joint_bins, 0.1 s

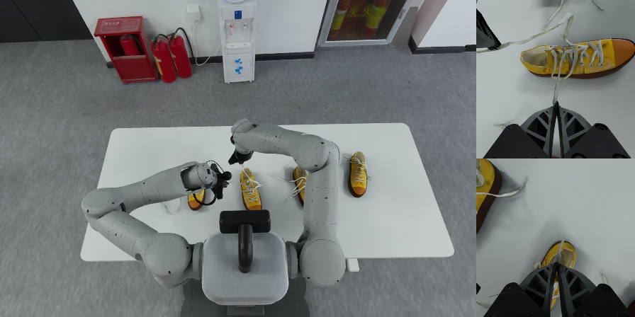R joints 22 -84 -46 -76 146 50 -16, 474 7 146, 7 9 -99, 60 -80 -3, 4. L joints 11 -31 9 -122 -48 48 -15, 377 72 135, 28 -37 -89, -95 -20 -22, 3. Camera -129 1 1268, 49 2 -87, -1 -100 -2

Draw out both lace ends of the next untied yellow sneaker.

138 138 125 115 137 123 122 0 117 127 132 143 136 117 99 0
